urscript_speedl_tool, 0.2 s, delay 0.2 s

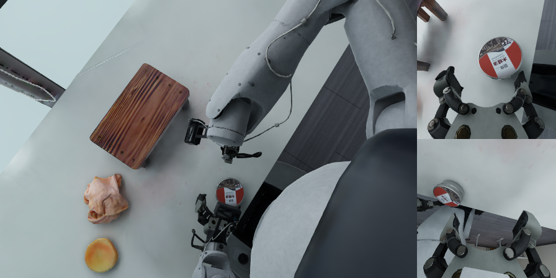R 73 779 114, 11 99 -5, 24 2 97, 120. L 36 871 -62, 9 57 82, 92 26 -29, 120. Camera 917, 0 99 15, 100 0 0

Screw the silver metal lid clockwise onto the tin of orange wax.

speedl(in_tool([-0.039, -0.241, 0.084, -0.03, 0.19, 0.00]), a=5) # right
rq_move(0) # right
speedl(in_tool([-0.021, 0.009, -0.016, 0.30, 0.28, -0.18]), a=5) # left
rq_move(0) # left
